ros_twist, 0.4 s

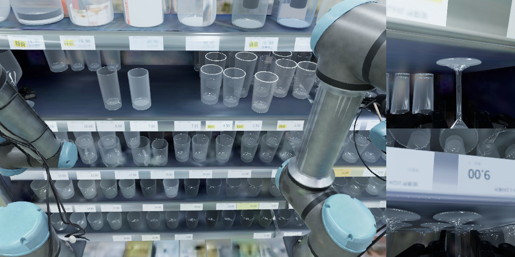R 477 -623 33, 90 13 -42, -14 99 0, 37. L 491 581 71, 93 32 -17, -33 95 0, 36. Camera -339 7 557, 78 -4 -62, -3 -100 2

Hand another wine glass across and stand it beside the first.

right_twist: {linear: {x: -0.002, y: 0.000, z: 0.020}, angular: {x: 0.00, y: 0.00, z: 0.01}}
right_gripper: {position: 0.000}
left_twist: {linear: {x: -0.032, y: -0.016, z: 0.004}, angular: {x: 0.00, y: 0.00, z: 0.00}}
left_gripper: {position: 0.037}
